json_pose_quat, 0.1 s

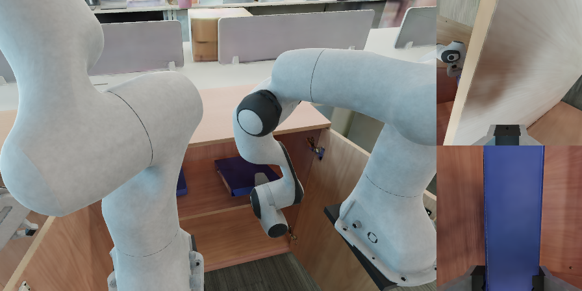R 448 -161 102, 95 -12 -27, 28 0 96, 34. L 212 558 371, 23 -63 -74, -25 70 -67, 0. Camera -304 201 941, 78 -20 -59, -24 -97 0
{"right": {"position": [0.448, -0.161, 0.102], "rotation": [0.459, 0.591, 0.537, 0.391], "gripper": 0.034}, "left": {"position": [0.212, 0.558, 0.371], "rotation": [0.062, -0.160, 0.920, -0.354], "gripper": 0.000}}

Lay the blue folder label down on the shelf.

{"right": {"position": [0.448, -0.162, 0.105], "rotation": [0.460, 0.591, 0.536, 0.391], "gripper": 0.000}}
